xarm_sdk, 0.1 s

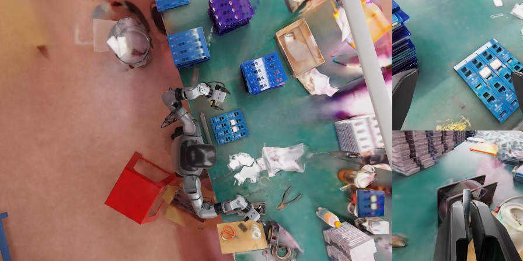R 379 -337 169, 76 -63 -17, -64 -77 3, 5. L 152 283 238, 75 -28 -59, -35 -94 1, 82. Camera 84 116 2019, -4 1 -100, 100 5 -4
right.set_servo_cartesian([378.8, -337.4, 168.8, 169.7, -80.0, -29.4])
right.set_gripper_position(53)
left.set_servo_cartesian([152.1, 283.5, 237.6, 179.0, -53.7, -19.4])
left.set_gripper_position(850)

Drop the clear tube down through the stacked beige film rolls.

right.set_servo_cartesian([374.6, -354.9, 177.1, 177.2, -81.1, -39.7])
right.set_gripper_position(0)
left.set_servo_cartesian([152.1, 283.4, 237.6, 179.1, -53.6, -19.5])
